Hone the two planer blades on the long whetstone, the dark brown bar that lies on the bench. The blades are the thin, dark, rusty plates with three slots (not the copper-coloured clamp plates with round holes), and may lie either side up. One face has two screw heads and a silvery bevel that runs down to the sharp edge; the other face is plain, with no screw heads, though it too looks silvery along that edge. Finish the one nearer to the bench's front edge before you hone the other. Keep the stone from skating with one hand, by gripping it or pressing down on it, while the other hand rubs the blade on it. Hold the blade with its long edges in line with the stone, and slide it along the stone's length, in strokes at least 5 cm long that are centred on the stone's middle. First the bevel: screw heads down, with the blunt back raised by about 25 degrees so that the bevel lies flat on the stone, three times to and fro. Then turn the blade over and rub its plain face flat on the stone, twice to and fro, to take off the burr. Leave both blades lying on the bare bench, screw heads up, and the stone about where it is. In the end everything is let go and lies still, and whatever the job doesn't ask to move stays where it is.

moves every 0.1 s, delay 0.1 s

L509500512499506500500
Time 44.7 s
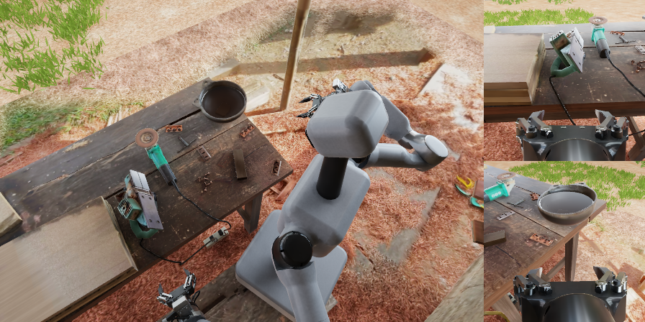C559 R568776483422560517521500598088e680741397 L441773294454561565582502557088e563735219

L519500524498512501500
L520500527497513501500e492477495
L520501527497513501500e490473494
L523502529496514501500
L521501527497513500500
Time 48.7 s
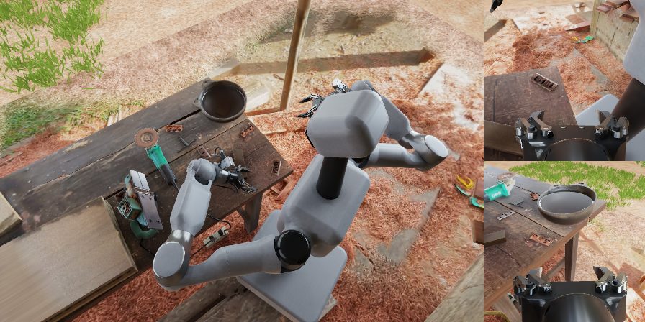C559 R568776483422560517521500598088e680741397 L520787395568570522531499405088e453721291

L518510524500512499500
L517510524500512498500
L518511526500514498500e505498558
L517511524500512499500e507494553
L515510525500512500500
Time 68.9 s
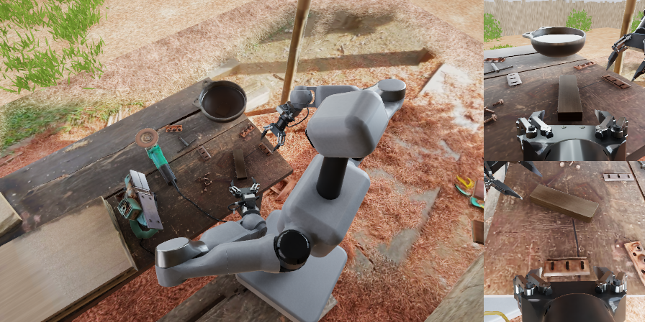C559 R532806449455582465440501580088e651720455 L502801406485541590599501516087e453722291

R499504498 L500503505
R499503499 L500503505e499498514
R500504499 L500503504e499497515
R500503499 L500503502
R500503498 L499503502
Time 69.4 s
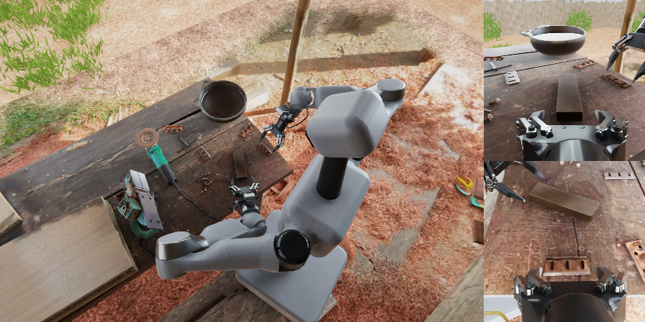C559 R532807448455582465440501580088e651720455 L502803407485541590599501516087e452722295

R498503498 L499503503
R498504498 L500503503
R499504498 L501503504e500499512
R499504498 L501503504e500498514
R498504498 L500504504
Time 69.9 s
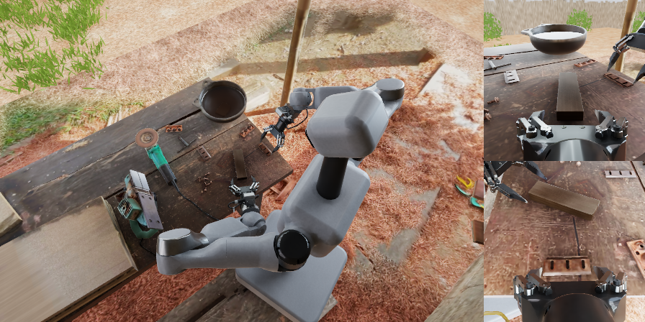C559 R532808448455582465440501580088e650720455 L502804409485541590599500516087e452722298

R498503497 L499504504
R499502498 L499502502
R499502498
R499501498 Le500498504
R500501498 Le500498504
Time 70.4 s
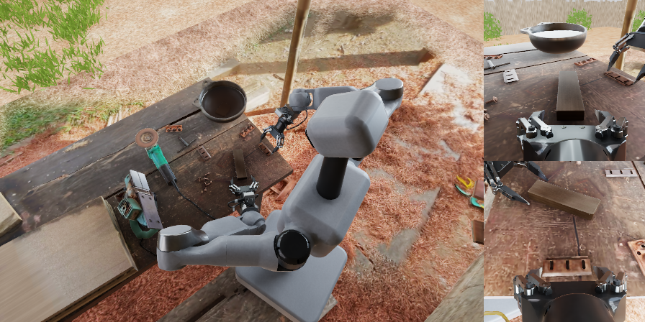C559 R531809448455582465440501580088e650720456 L501805410485541590599501516087e452722300

hold
hold
hold
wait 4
R499500500500500501474 L500500500500499500460
R499500500500500500474 L500500500500499500460
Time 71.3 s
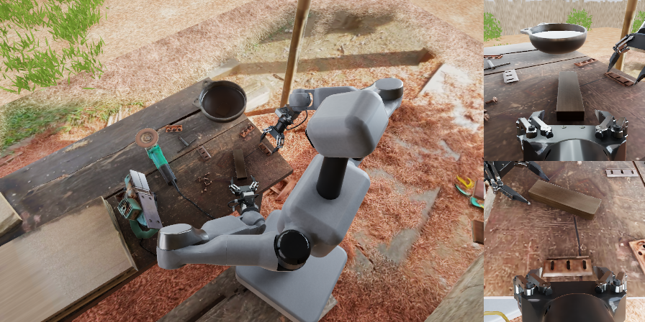C559 R531810448455582465439501579085e650720456 L501805410485541590599501517083e452722301

R501500500500500500480 L502500501500500500460
R501500500500500500480 L502500501500501500460
R501500500500500500480 L501500501500500500460
L500500501500500500460
L500500500500500500460
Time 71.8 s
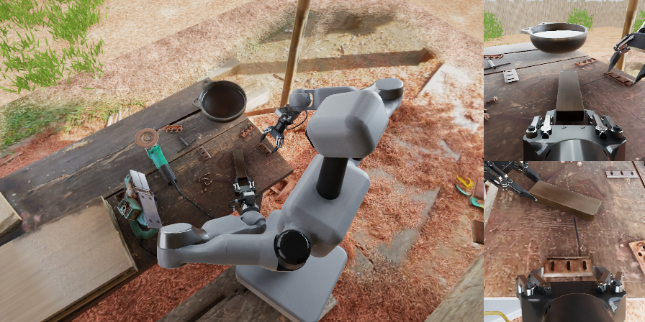C559 R531810448455582465439501579083e650720456 L501805410484541590599501517046e452722302

L500500500500500500460
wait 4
R500494500
R500488500
R494487498500502502490
R490489494500503503490
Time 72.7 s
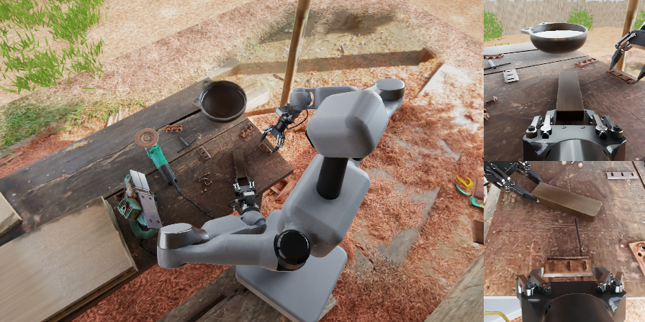C559 R531807447455582464440501580083e651720455 L501805410484541590599501517046e452722302

R489491490499503504490
R489491490499504504490
R490492490498504504490
R490492490498503504490
R491493492499503503490
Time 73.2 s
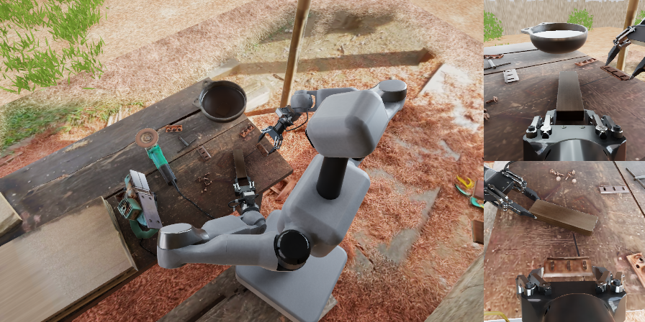C559 R527803443448578466445500583083e652720454 L501805410484541590599501517046e452722302

R491493491499503503490
R490494490499504504490
R489494490499504504490
R490494488498504504490
R490494489498504504490
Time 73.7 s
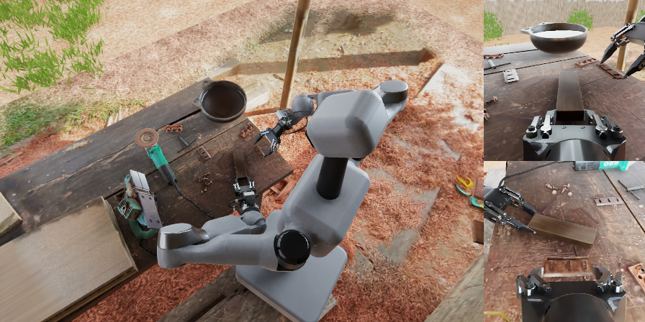C559 R522801438441574468451498587083e653720453 L501805410484541590599501517046e452722302

R490494489498504504490
R492495492499502503490
R492496491499502503490
R489496490499504504490
R489496487498504504490
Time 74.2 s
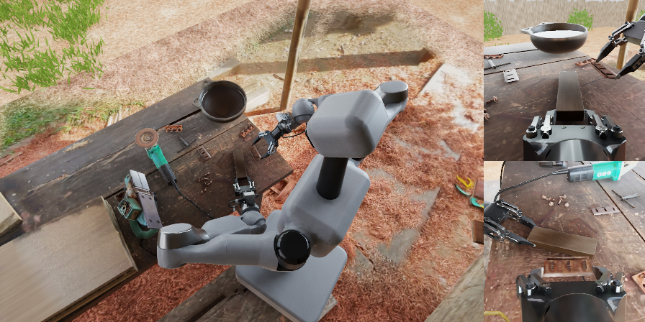C559 R517798434434569471458497591083e654720453 L501805410484541590599501517046e452722302

R489497486498503504490
R489497487498503504490
R489497487498504504490
R493498491499502503490
R493499490498502503490
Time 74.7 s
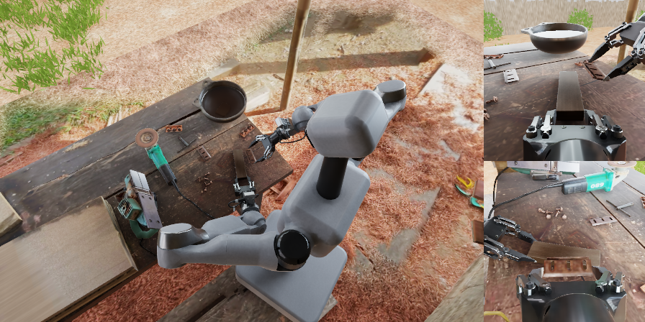C559 R512797428428564474464497593083e652720454 L501805410484541590599501517046e452722302

R491499490498504503490
R490499486498504503490
R489499486498503504490
R489499486498503504490
R490500487498504504490
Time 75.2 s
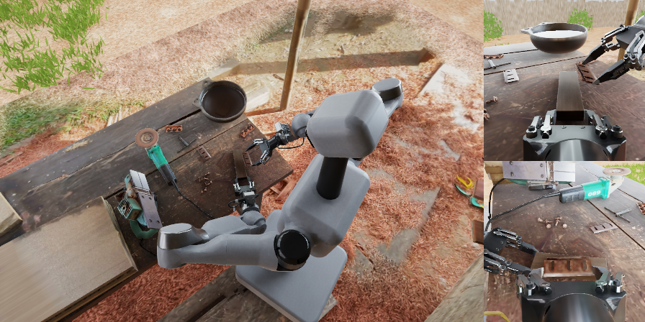C559 R508797424423559477470498595083e649720456 L501805410484541590599501517046e452722302

R494499490499502503490
R494501491498502502490
R491502492499503503490
R492503489498502503490
R493503489498502503490
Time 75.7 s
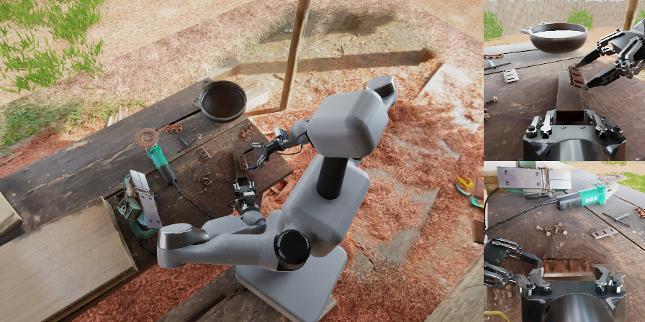C559 R504797420418554480476498597083e644720460 L501805410484541590599501517046e452722302

R493502492499503502490
R494502491499502502490
R494501492499502502490
R495502493499502502490
R495501493
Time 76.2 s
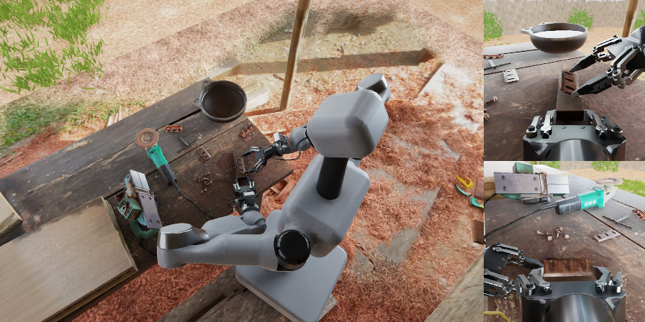C559 R500798416415550484481499598083e638721464 L501805410484541590599501517046e452722302

R496502494499501501490
R497502497
R499504498e491496505
R499505500e492495504
R498504502
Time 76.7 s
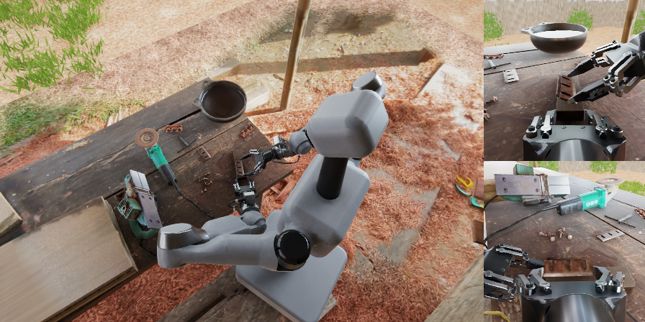C559 R500800414415549484481500598083e634721466 L501805410484541590599501517046e452722302

R499504502
R499504501
R499505501
R499505501
R499504502
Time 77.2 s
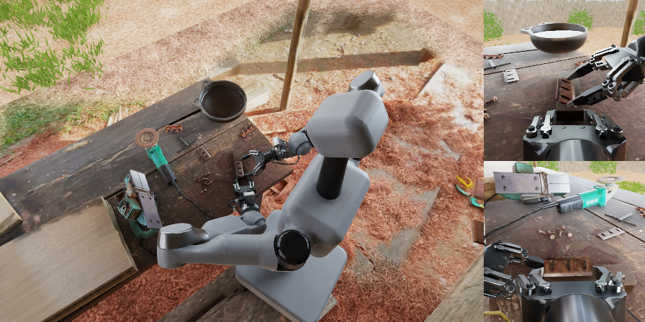C559 R499802414415549484481500598083e632720467 L501805410484541590599501517046e452722302

R499504502
R499504501
R499504501
R499503501
R499502501
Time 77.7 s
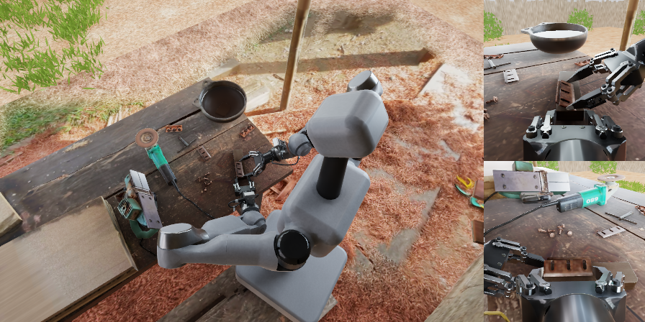C559 R499803414414549484481500598083e631720467 L501805410484541590599501517046e452722302

R500502501
R500502502
R500502502
R500502502
R500502502
R500502502
R500502501
R500502501
R500501501
R501501501
R501502501
R500501507
R499501513
R499501514
R498501518501501501490
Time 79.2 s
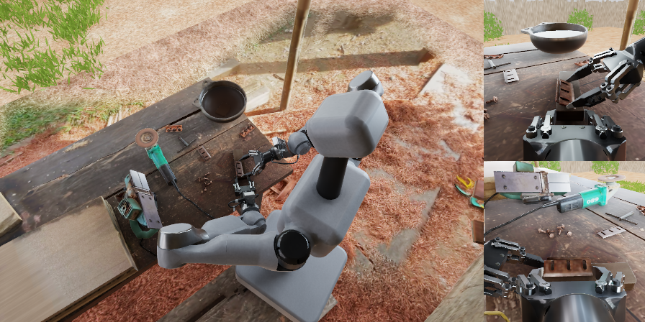C559 R499803417414549483481500598083e632720467 L501805410484541590599501517046e452722302

R498501518
R498501517
R498501517
R498501518
R498501517
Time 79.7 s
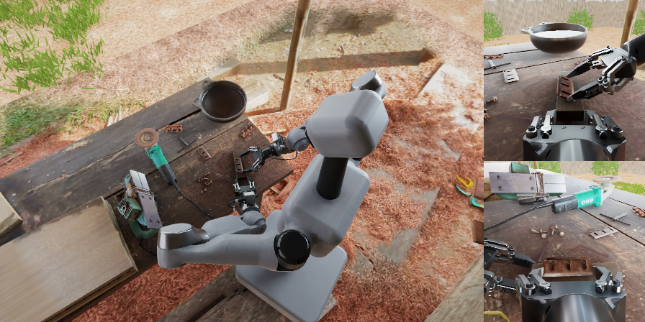C559 R498803422414548482480500598083e634720466 L501805410484541590599501517046e452722302

R498500517
R498500519
R498500517
R498501517500502501490
R498500518
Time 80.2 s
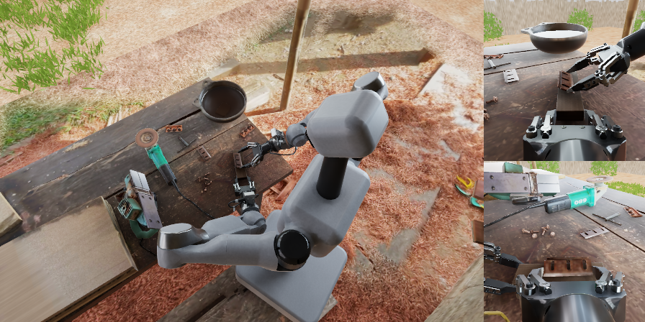C559 R497803428414548482480501598083e636720465 L501805410484541590599501517046e452722302

R499501516
R500501505
R501500494
R502500491
R503501486
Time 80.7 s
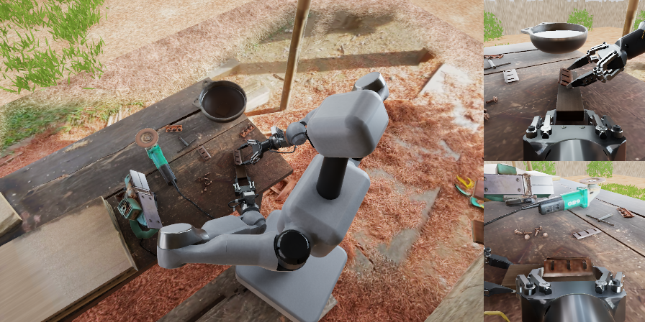C559 R497803430413547485483500598083e636720465 L501805410484541590599501517046e452722302

R503501482
R503501483
R503501482
R503500482
R503501483
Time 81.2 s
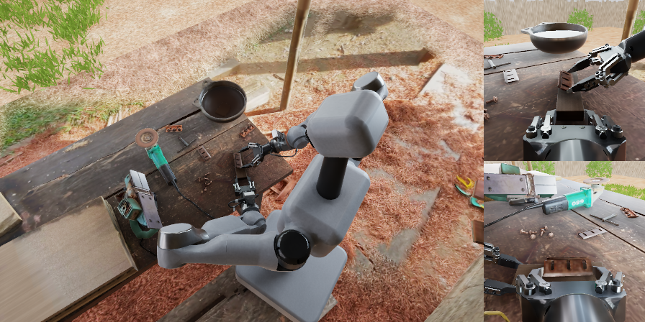C559 R498803426413547485483499599083e636720465 L501805410484541590599501517046e452722302

R503500483499498501490
R503500482
R503501484
R503500483
R503500482
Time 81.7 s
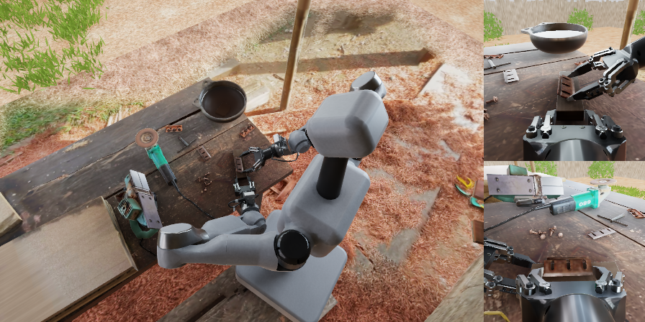C559 R499803420412546485482499598083e634720466 L501805410484541590599501517046e452722302

R503500483
R501500495
R499500507e501497500
R499500509
R498500513
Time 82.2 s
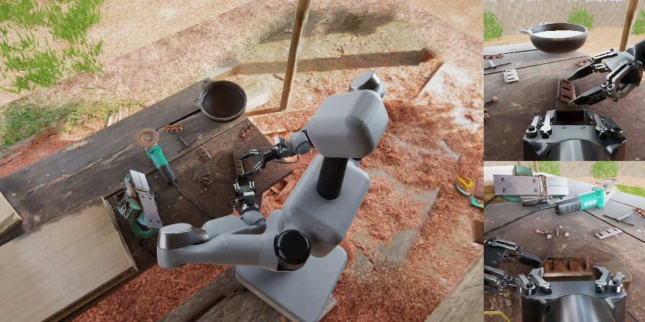C559 R499803418413546482480501598083e633720466 L501805410484541590599501517046e452722302

R498500513
R497500514501501501490
R498500514
R498500513
R498500513
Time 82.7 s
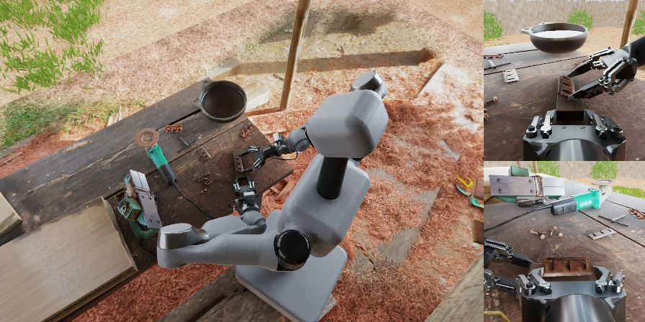C559 R498803422413545482480500598083e634720466 L501805410484541590599501517046e452722302

R498500512
R498500511
R498500511
R499500510
R499500510
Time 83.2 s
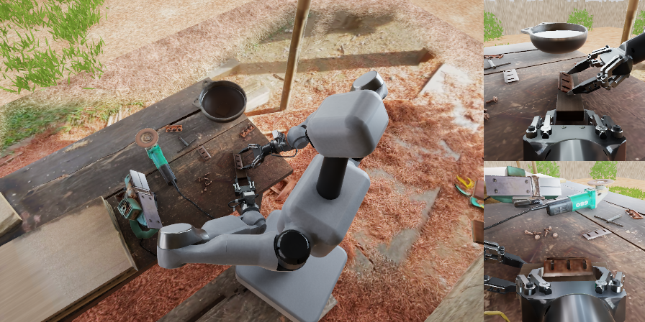C559 R498803425413545482480500598083e635719465 L501805410484541590599501517046e452722302

R499500509
R499500509
R499500508
R499500508
R499500508
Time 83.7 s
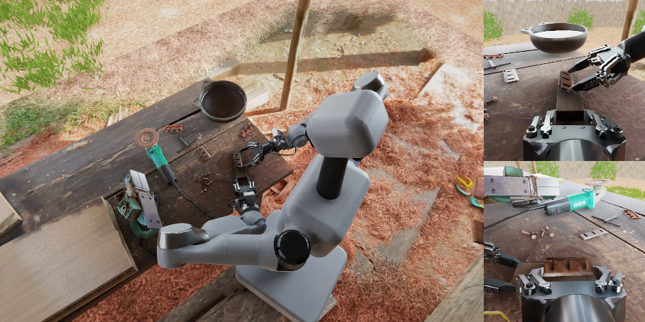C559 R497803427413545482480500598083e636719465 L501805410484541590599501517046e452722302

R499500509
R498500510500501501490
R498500510
R499500509
R499500506
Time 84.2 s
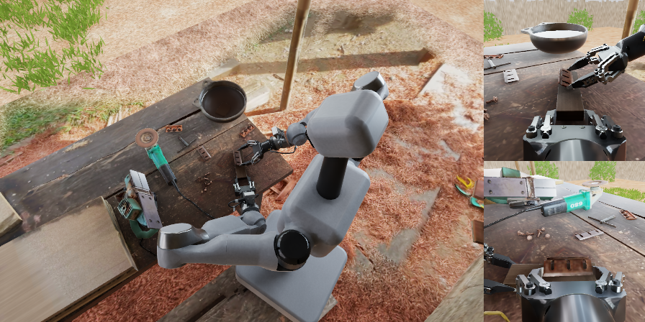C559 R497803430412544482480500598083e636719465 L501805410484541590599501517046e452722302

R499500506
R500500505
R500500504
R500500504
R500500503
R500500503
R500500503
R500500503
R500500503
R499500503
R499500502
R500500502
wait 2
R500500495
R501500489
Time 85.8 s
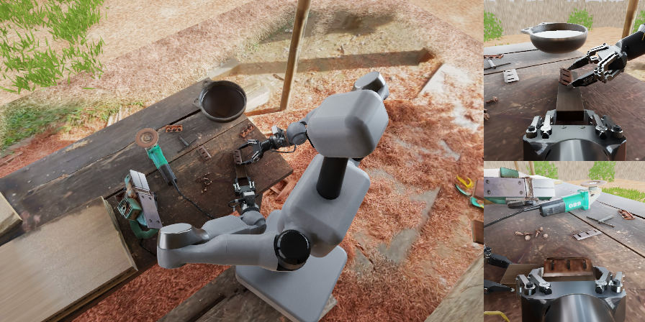C559 R497803432412544484482500598083e636719465 L501805410484541590599501517046e452722302

R502500487
R503500482
R503500480
R502500481
R502500481
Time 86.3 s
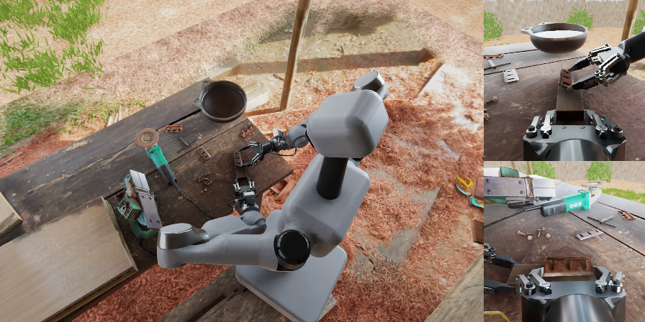C559 R497803428412544485483499599083e636720465 L501805410484541590599501517046e452722302

R503500480499499501490
R503500481
R503501481
R502500480
R503500481
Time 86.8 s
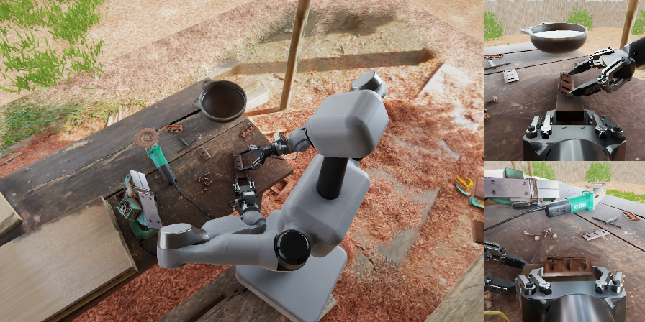C559 R498803423411543486483499599083e634720466 L501805410484541590599501517046e452722302

R503500480
R503500480
R503500481
R501500493
R499500504
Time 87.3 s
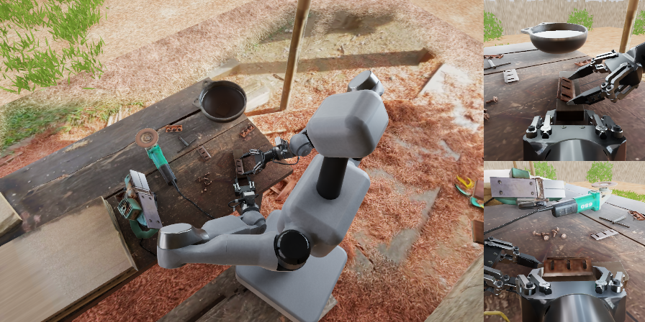C559 R499803418411544485483499598083e632720467 L501805410484541590599501517046e452722302

R499500506
R498500511500500501490
R498500513
R498501513
R498500513
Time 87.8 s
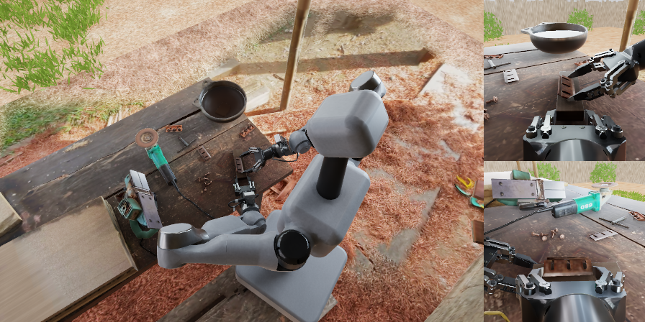C559 R498803421411543482481500598083e633720466 L501805410484541590599501517046e452722302

R498500514
R498500513
R498500513
R498500514500501501490
R498500513
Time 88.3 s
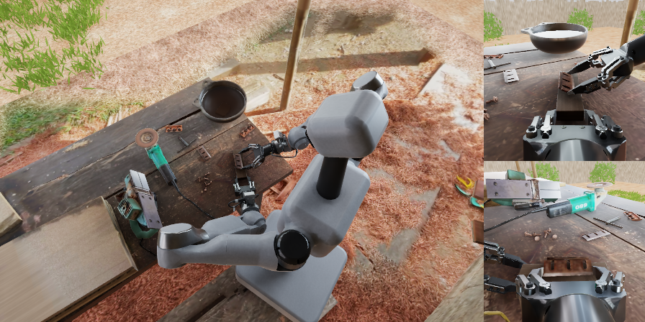C559 R498803427411542483481500598083e635720465 L501805410484541590599501517046e452722302

R498500511
R497500514
R498500513
R500500501
R501500489
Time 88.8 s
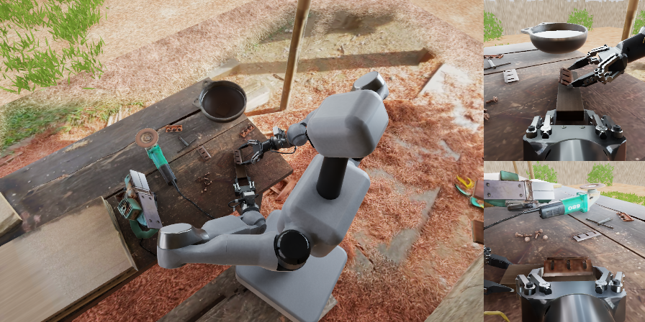C559 R497803432411542484482500598083e636720465 L501805410484541590599501517046e452722302

R502500487
R502500482499498501490
R503500480
R503501481
R503501480
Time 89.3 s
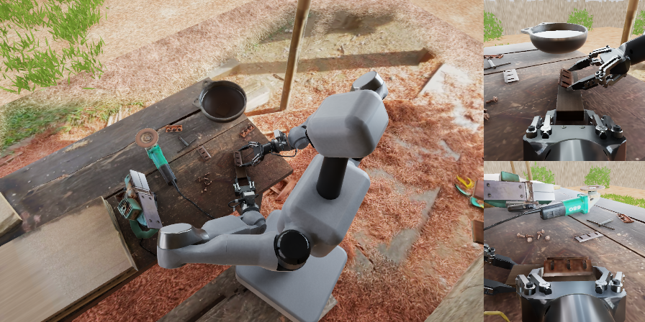C559 R497803428410541485483499599083e635720465 L501805410484541590599501517046e452722302

R503500479
R503501480
R503501481
R503500480
R503501481
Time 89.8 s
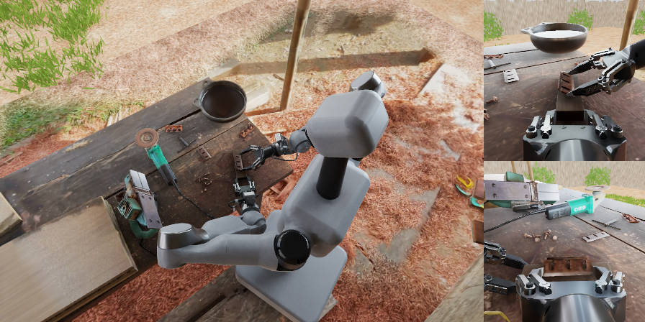C559 R498803423410541486484499599083e633720466 L501805410484541590599501517046e452722302

R503501480
R503500480
R503501481499498500490
R502501492
R500501503
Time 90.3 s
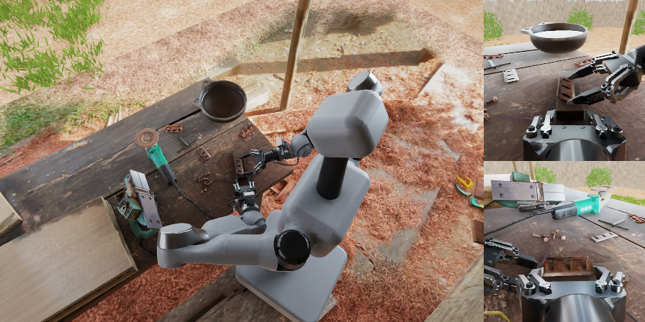C559 R499803418410540484482499598083e631720467 L501805410484541590599501517046e452722302

R500501506
R499500510500500501490
R498500512
R498500513
R498501513
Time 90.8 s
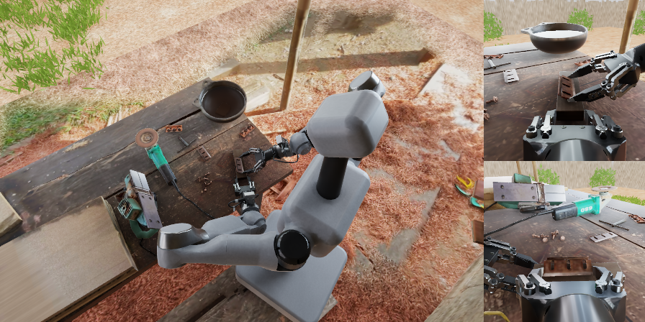C559 R499803420410540482481500598083e633720466 L501805410484541590599501517046e452722302

R498501512
R498500512
R498500511
R498500509
R499500508
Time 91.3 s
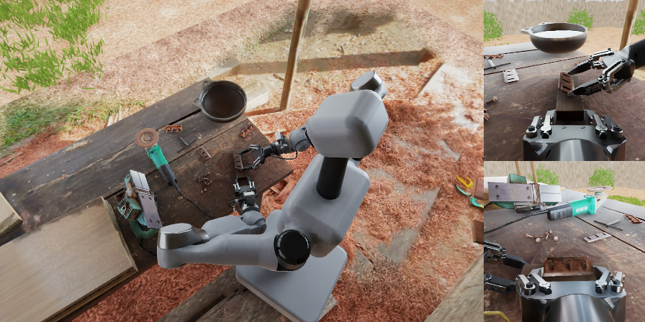C559 R498803425410540482481500598083e634720466 L501805410484541590599501517046e452722302

R499501508
R499501507
R499500508
R499500509
R499500506
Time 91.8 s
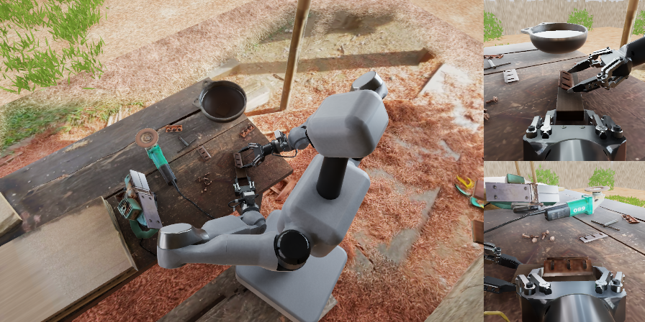C559 R497803427410540482481500598083e635720465 L501805410484541590599501517046e452722302

R499500505
R499501506
R499500507500501501490
R499500508
R499501507
